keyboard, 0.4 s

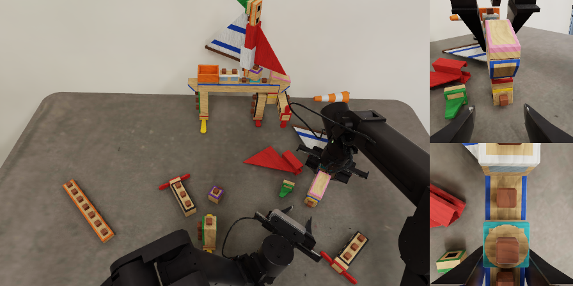R 299 632 429, 8 98 19, 86 3 -51, 31. L 221 655 321, 61 17 77, 78 3 -62, 46. Camera 716, 1 76 65, 100 -1 0

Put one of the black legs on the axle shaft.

R> f1 s1 x31 L> d5 f7 w3 l1
